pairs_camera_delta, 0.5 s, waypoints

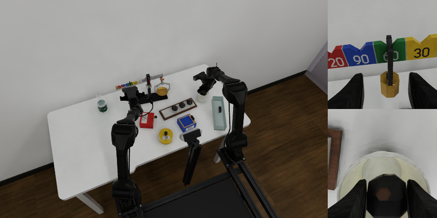R 265 -108 1433, -7 49 87, 81 -48 34, 33. L -201 -119 1322, -25 -61 75, 97 -21 15, 39. Camera 1181, 0 -58 -81

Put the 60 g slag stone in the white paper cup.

R: position x=-1 y=+5 z=+5 rotation rx=+0.0 ry=-0.4 rz=+0.2 grip=+15 | L: position x=+0 y=+0 z=+0 grip=+1
